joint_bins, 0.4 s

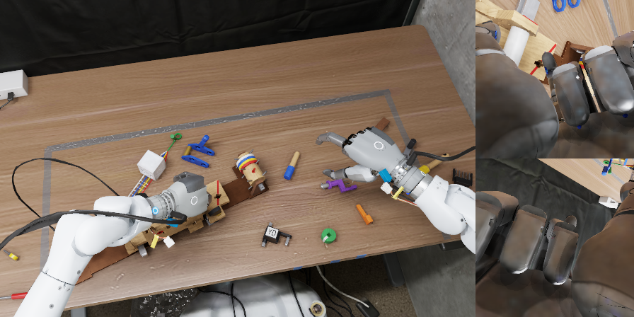R joints -84 -58 14 -115 -30 23 -6, 480 -210 227, 42 45 -78, -86 -8 -51, 57, tips -69 -129 234, -66 -198 235, -30 -145 134, -9 -147 131, 10 -154 122. L joints 37 53 27 -115 100 -53 4, 500 122 97, 64 14 -75, 27 -96 5, 53, tips -67 137 226, -66 202 227, -30 153 127, -9 155 123, 10 161 115. Camera 47 80 1131, 46 -9 -88, -19 -98 0

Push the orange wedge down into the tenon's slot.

128 128 128 128 128 128 128 161 128 128 128 128 128 128 128 128 128 128 128 128 128 128 128 175 141 81 122 80 153 128 153 128 128 128 128 128 128 128 128 128 128 128 128 128 128 128
